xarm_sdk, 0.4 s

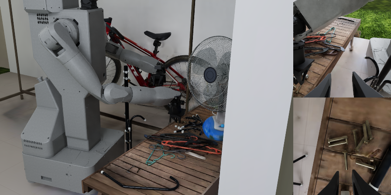R 544 292 32, 2 37 -93, 100 -8 -1, 18. L 364 373 238, 13 -95 -28, -99 -13 -1, 29. Camera 996 -1599 904, -32 88 -34, 94 34 0
right.set_servo_cartesian([543.7, 292.5, 31.9, -179.6, -21.7, 85.3])
right.set_gripper_position(170)
left.set_servo_cartesian([364.4, 372.8, 237.6, -178.9, -73.5, -83.5])
left.set_gripper_position(274)

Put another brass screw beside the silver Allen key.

right.set_servo_cartesian([543.0, 292.8, 21.2, -179.5, -21.7, 85.0])
right.set_gripper_position(184)
left.set_servo_cartesian([364.4, 372.9, 237.8, -178.9, -73.4, -83.7])
left.set_gripper_position(281)
